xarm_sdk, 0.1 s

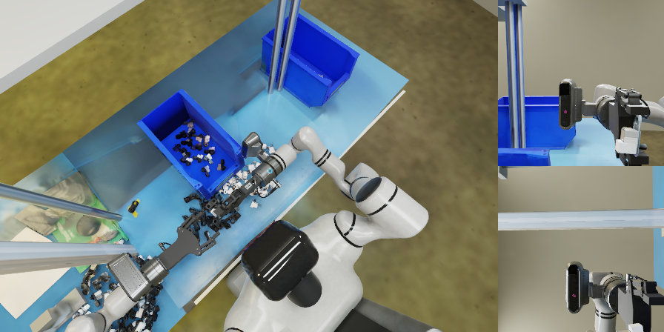R 235 23 286, -1 99 14, 0 14 -99, 41. L 239 71 253, 0 -99 -14, -100 0 1, 62. Camera 122 27 907, 24 -22 -95, -68 -73 0
right.set_servo_cartesian([235.1, 22.5, 286.0, -81.8, -0.1, 0.5])
right.set_gripper_position(563)
left.set_servo_cartesian([238.8, 70.7, 253.0, 177.8, -82.2, -87.9])
left.set_gripper_position(844)

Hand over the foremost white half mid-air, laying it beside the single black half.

right.set_servo_cartesian([234.9, 22.5, 286.1, -81.8, -0.2, 0.5])
right.set_gripper_position(0)
left.set_servo_cartesian([240.0, 51.1, 265.9, 179.7, -81.9, -89.7])
left.set_gripper_position(850)
